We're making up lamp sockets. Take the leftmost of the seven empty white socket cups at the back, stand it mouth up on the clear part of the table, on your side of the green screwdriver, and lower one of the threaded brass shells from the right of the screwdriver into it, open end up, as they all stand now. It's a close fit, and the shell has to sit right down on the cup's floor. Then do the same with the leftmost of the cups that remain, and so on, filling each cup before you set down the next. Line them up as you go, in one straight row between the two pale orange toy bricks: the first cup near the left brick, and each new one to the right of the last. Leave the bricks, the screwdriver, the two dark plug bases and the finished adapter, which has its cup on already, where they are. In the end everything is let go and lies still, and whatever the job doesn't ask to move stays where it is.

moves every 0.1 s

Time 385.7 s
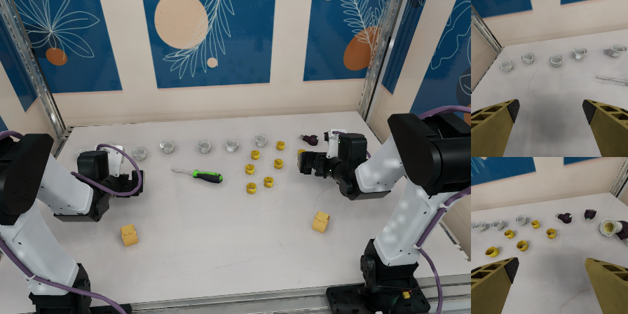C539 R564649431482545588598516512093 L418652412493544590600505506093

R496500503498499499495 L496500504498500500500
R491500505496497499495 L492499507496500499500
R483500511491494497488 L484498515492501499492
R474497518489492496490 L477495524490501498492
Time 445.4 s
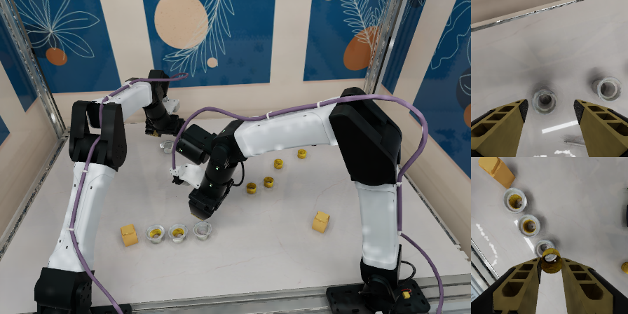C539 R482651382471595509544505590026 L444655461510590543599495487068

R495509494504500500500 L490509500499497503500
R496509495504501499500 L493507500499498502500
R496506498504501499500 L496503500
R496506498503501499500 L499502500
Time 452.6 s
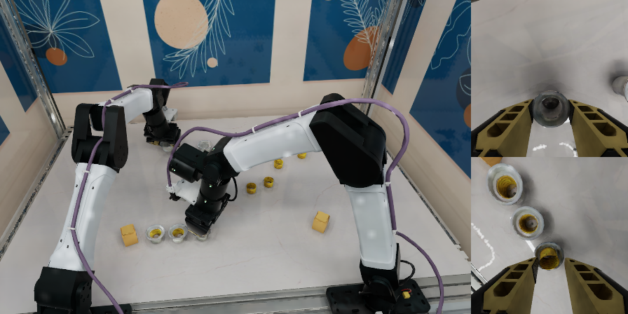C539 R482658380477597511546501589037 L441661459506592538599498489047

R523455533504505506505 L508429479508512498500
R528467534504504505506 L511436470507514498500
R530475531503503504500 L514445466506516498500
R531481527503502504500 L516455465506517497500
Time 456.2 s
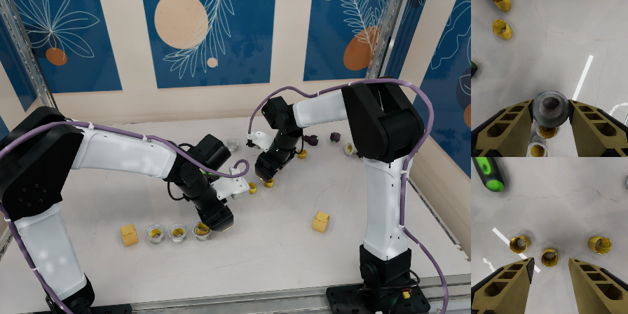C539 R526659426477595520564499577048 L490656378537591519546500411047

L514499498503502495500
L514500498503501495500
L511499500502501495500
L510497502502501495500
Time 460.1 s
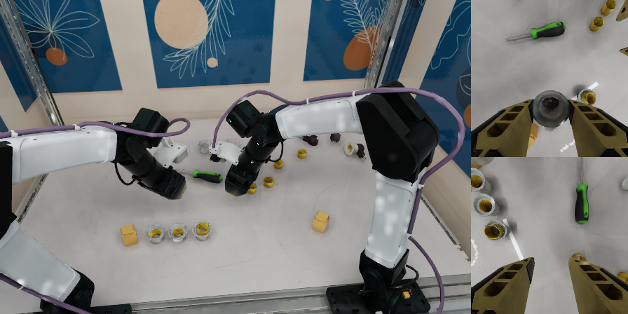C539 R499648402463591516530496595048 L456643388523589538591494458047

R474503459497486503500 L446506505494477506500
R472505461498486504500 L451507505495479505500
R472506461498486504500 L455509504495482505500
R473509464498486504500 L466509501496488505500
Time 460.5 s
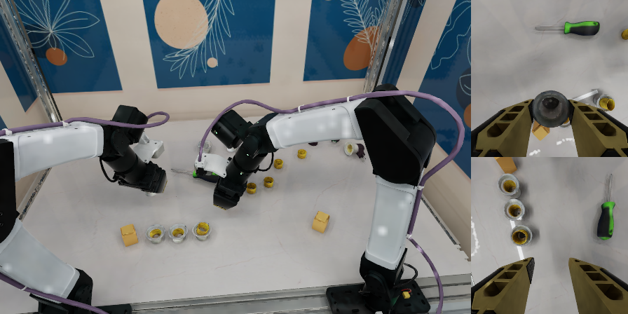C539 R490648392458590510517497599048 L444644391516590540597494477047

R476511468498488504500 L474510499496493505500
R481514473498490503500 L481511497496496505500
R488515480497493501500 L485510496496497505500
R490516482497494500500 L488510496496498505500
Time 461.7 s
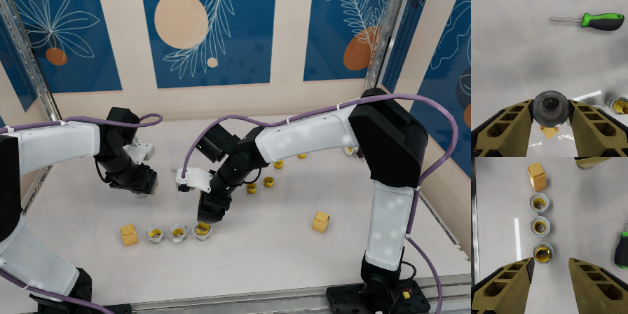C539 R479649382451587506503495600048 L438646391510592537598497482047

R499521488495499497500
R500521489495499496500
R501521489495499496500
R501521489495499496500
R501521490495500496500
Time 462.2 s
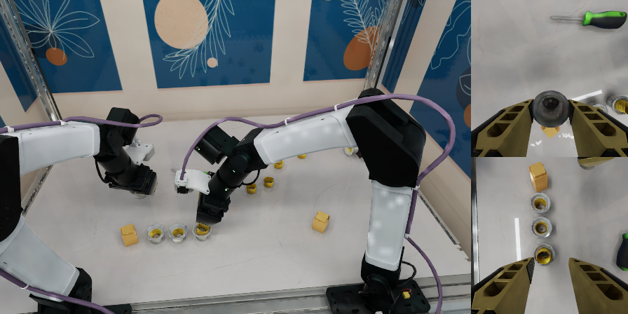C539 R478650381452588505502495600048 L438646391509592537598497482047

R501518491495500497500
R501511494497500498500
R500503497
hold
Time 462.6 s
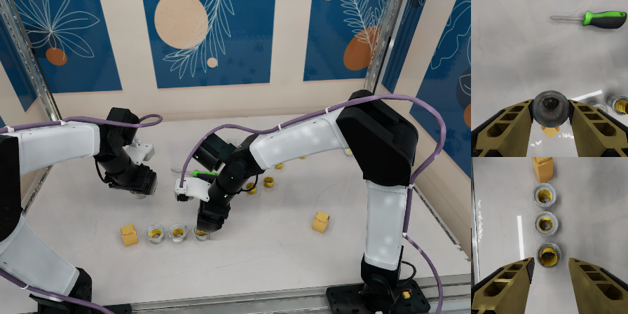C539 R479654379454589502502498600048 L438646391509592537598497482047

hold
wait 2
R501505500499500499500
R502510499499500498500
R502513499498500497500
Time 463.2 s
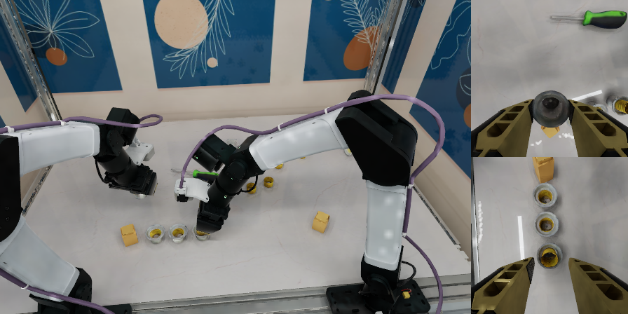C539 R479655379454589502502499600048 L438646391509593537598497482047

R503512499498500497500
R502511499498500497500
R502509500499500497500
R503510500499500497500
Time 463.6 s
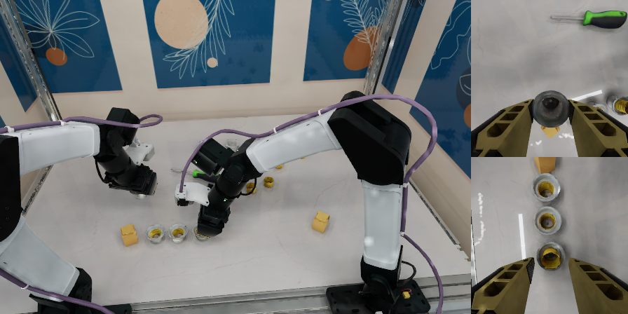C539 R479658379457590500502501600048 L438646391509593537598497482047

R503509500499500497500
R502508500
R502508500499500497500
R502507500
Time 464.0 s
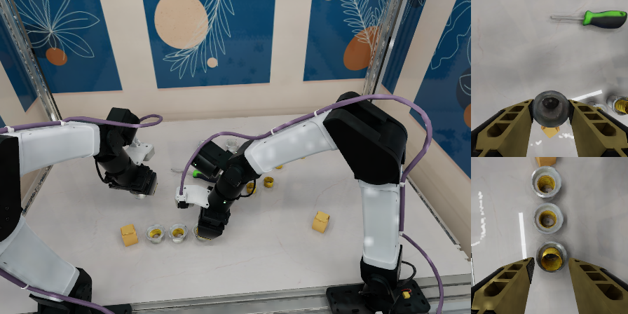C539 R480660378458591499502502600048 L438646391509593537598497482047

R502505500
R501502501
hold
hold
hold
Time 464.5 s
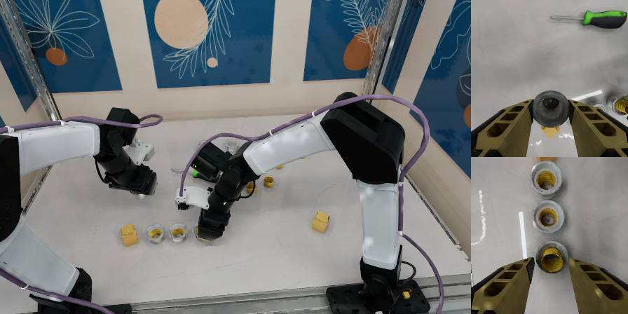C539 R480661378459591499502502600048 L438646391509593537598497482047

hold
hold
hold
R501500501500500500474
R501499501500500500474
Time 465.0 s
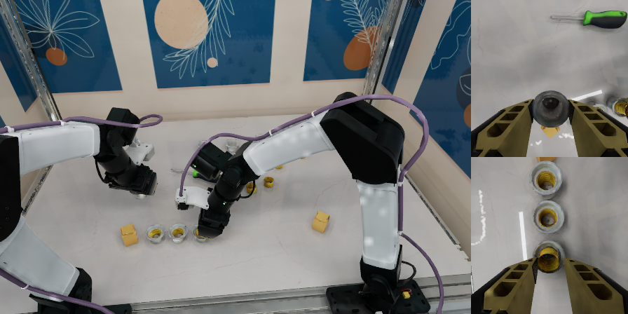C539 R480661378459591499502502600031 L438646391509593537598497482047

R501500500500500499486
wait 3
R500494501501500501506
R499489501502500503500
R498481502503497503500
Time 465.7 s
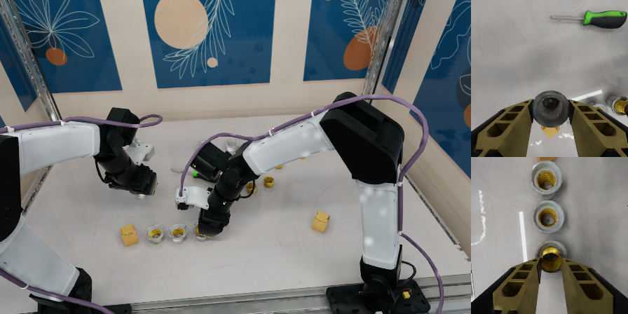C539 R480661378459591499502502600026 L438646391509593537598497482047

R497474503504495503500
R497472503505488499500
R496473502505482495500
R499478500505478492500
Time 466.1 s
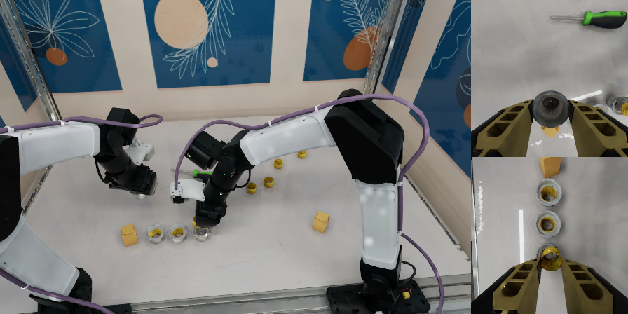C539 R477654380460592499492498600026 L438646391509593537598497482047

R504489498504476488500
R511500494504476484500
R513502493505475482500
R511503494506476484500
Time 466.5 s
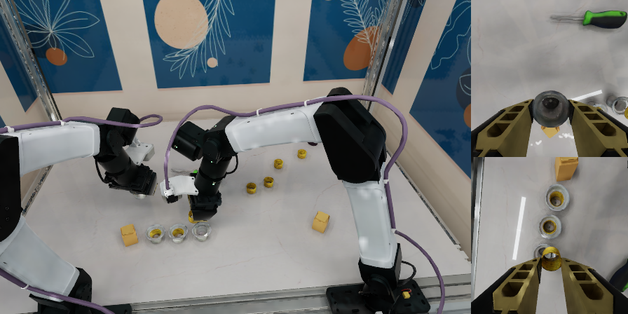C539 R474651380470595495470496595026 L438646391509593537598497482047

R509505495507478485500
R510509497505484488500
R510512497504490491500
R509511499503495494500
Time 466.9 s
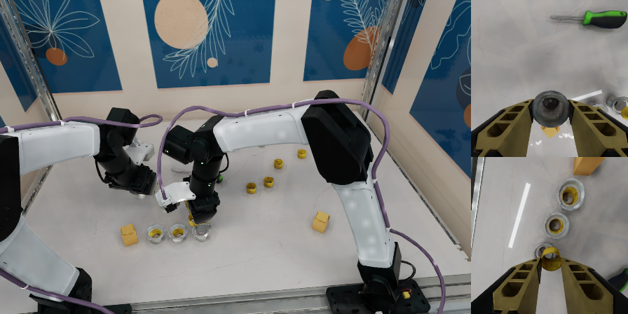C539 R474653379479598494456496590026 L438646391509593537598497482047

R507507500503497496500
R506506499502498497500
R506506499502498497500
R506505499501498497500
R506506499501498497500
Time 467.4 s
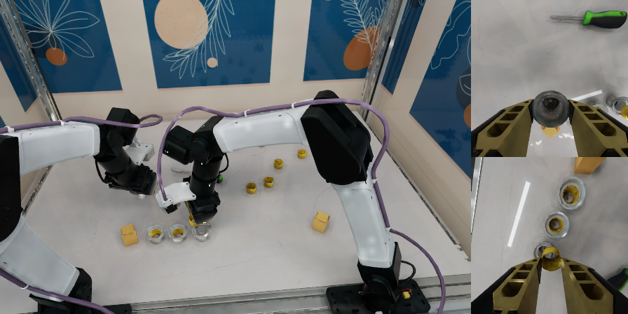C539 R475653380480598495455495589026 L438646391509593537598497482047

R506506499501498497500
R506505498501499497500
R505505498501499497500
R504504498
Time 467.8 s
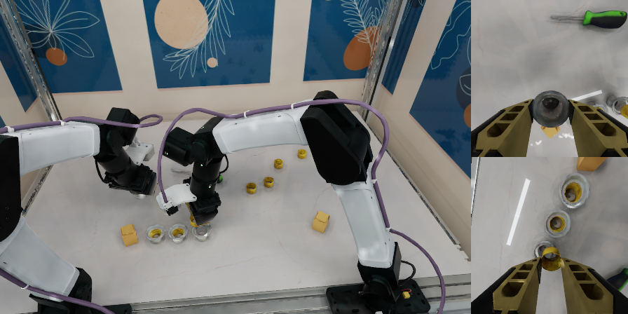C539 R475654379481598496454495588026 L438646391509593537598497482047

R503503499
R503502499
R503501499
hold
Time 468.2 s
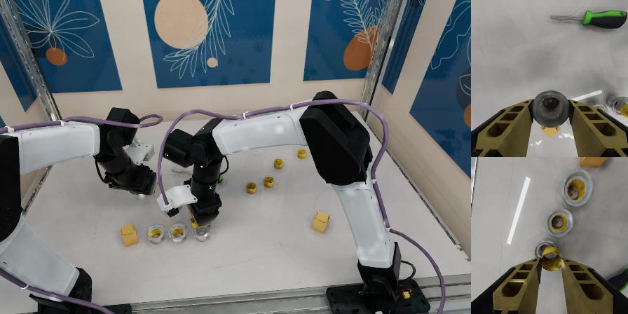C539 R476654379482598496453495588026 L438646391509593537598497482047

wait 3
R502505499499500499500
R504510498498500497500
R505513498498501497500
R504511498498501497500
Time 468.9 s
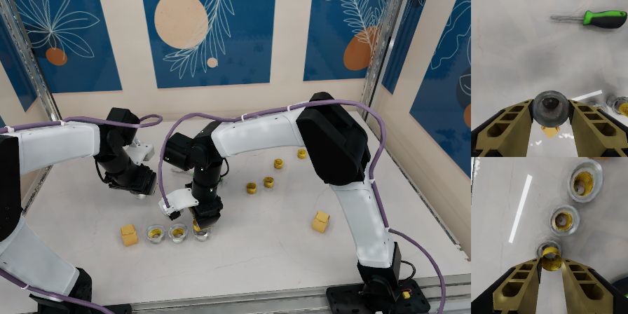C539 R477657378485599495453498588026 L438646391509593537598497482047

R503509499
R501508500499501499500
R501509500498501498500
R500509500
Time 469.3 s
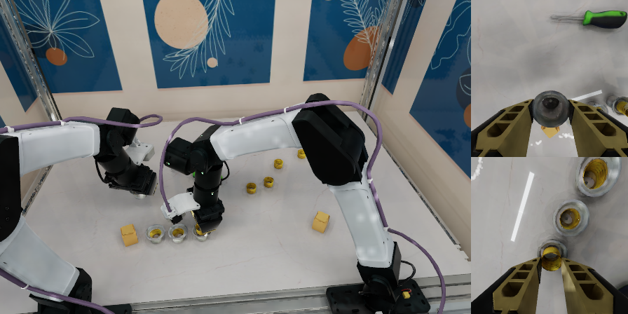C539 R479660378488599493453500588026 L438646391509593537598497482047

R499508501
R499505501499501499500
R498503501
R498502501
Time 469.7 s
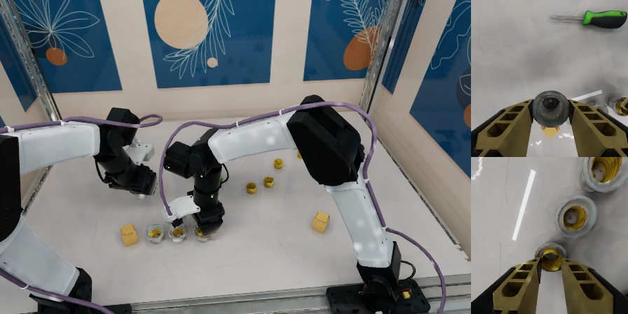C539 R479662377490599492453502588026 L438646391509593537598497482047

R498500502
R497499502
R497499502
R497499502
R497499502
R497499502
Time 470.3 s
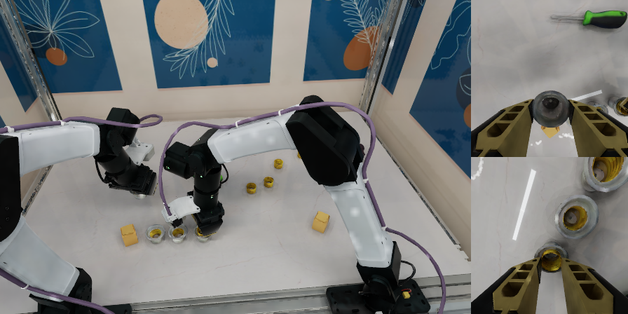C539 R479662377490599492453502588026 L438646391509593537598497482047

R498499501
R498499501
R498499500
R498499500
R498499500
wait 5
R499499500500500501514
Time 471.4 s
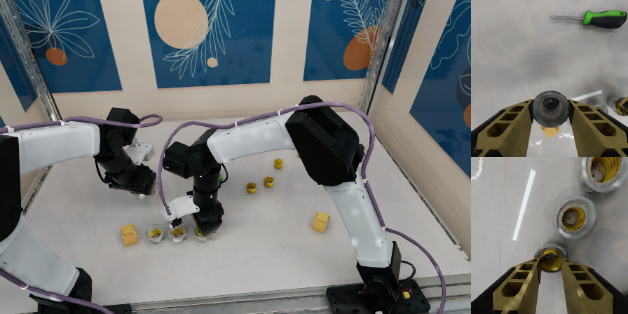C539 R479662378490599492454502589028 L438646391509593537598497482047

R499499500500499501510
R500500500500499501506
R502501499
R502501499
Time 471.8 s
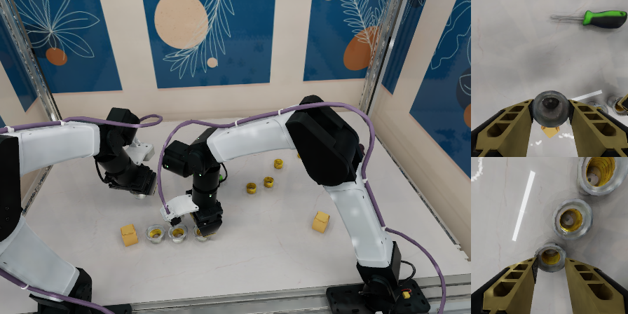C539 R478662378489599492454502589037 L438646391509593537598497482047

R501501499
R500496500501499501500
R500491500501500503500
R499479501502501505500
R499468503503503507500
R511464507503509507500
R522462511502515507500
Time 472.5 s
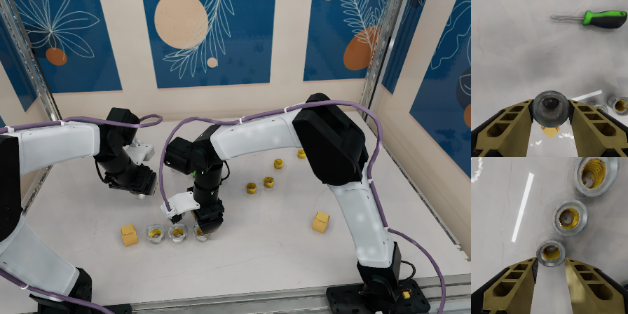C539 R480658378487599494456500590037 L438646391509593537598497482047

R533468515502520507504 L505499499500502500500
R536475518501522507500 L511499497501504500500
R535481519501522506505 L522499495501509500500
R531483520502522507500 L531499492502513500500
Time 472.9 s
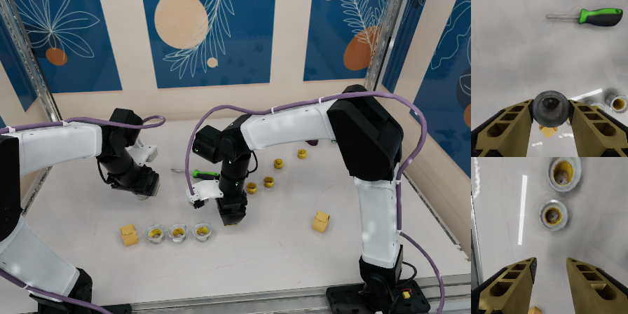C539 R495654382486599495476501597041 L441646390511593536597497478047

R528484523502522508500 L538498491503517500500
R529484524503522508500 L540497490503519500500
R526483528503522509505 L542495492504520499500
R525483530504522509505 L543494493505520499500
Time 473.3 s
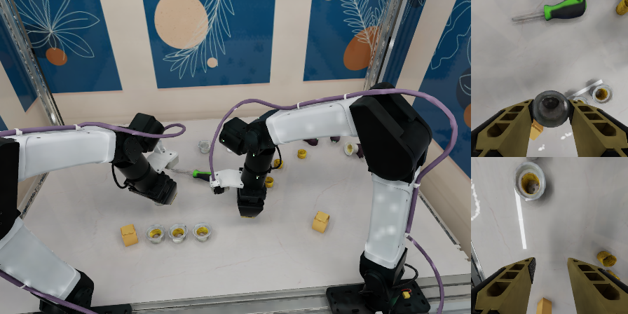C539 R508654389483599499498501600045 L453647386517593534592498460047

R522483533504521508500 L544494494505521498500
R520484534504521508500 L545494494505521498500
R517485537504521508500 L546494494505521498500
R516485538504521508500 L548494495504522497500
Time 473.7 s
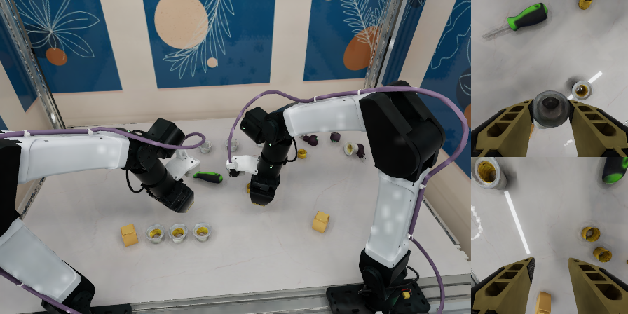C539 R517653399481598504520500598046 L464648382523592531582500443047

R513485541504521508500 L550492496505522496500
R509484543504521508500 L552489498505522495500
R505486547505521508500 L553490498505522495500
R502490550505521507500 L553492497505522494500
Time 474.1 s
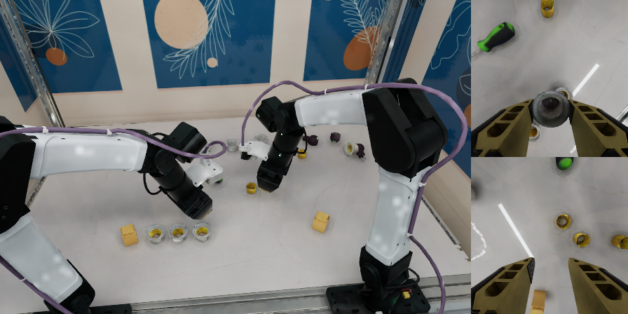C539 R524651410479597510540500592046 L477648379529592527569500427047

R501499547505520507500 L549499497505521494500
R500502542505518506500 L543502497504519494500
R499502537505516505500 L538502499504517495500
R496496530505511505500 L530497502504513495500
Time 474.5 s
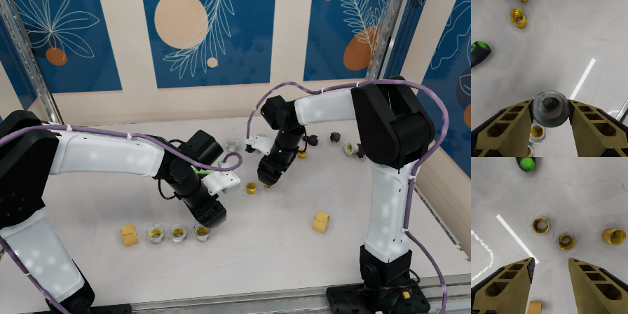C539 R526656417479597512554501584046 L485652377534591523556500417047

R495496527506510504500 L526497503504511494500
R496497525507509504500 L523498504504510494500
R497499524506508503500 L522501503503509494500
R498501523506508503500 L521503500502509495500
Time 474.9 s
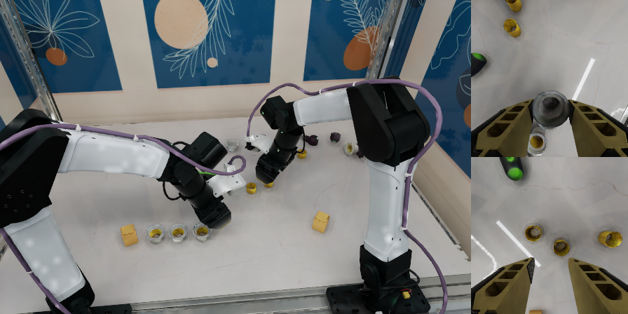C539 R526657420478596514559501580046 L488653378537590523552501414047

R500502521505507502500 L519504499501509496500
R500501520506506502500 L517505497501507497500
R501502519505504501500 L516506497501506497500
R501503518505504501500 L515505497501505497500
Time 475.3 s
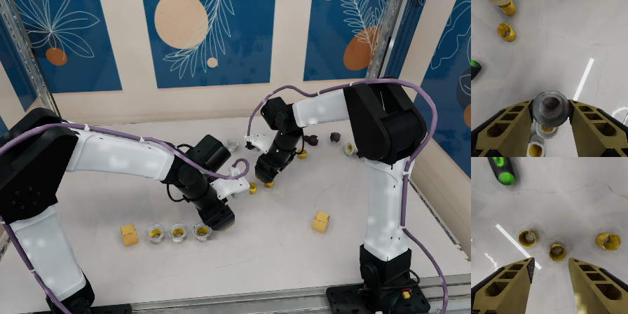C539 R525659423477596516562501579046 L491655378539589522549501413047

R502502515504503500500 L512504497501504497500
R501499514504503501500 L509504497500504498500
R501497512504503501500 L508503497500504498500
R501496512504503501500 L508502497500504498500
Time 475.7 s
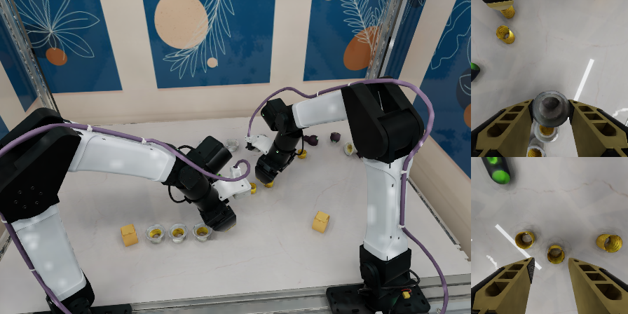C539 R526660423477596516562501578046 L492655378539589523548501413047

R501496512504502500500 L508502497500504498500
R501496511504502500500 L508502496500504498500
R500496510504502500500 L507502496499503499500
R500497509503502500500 L505501497
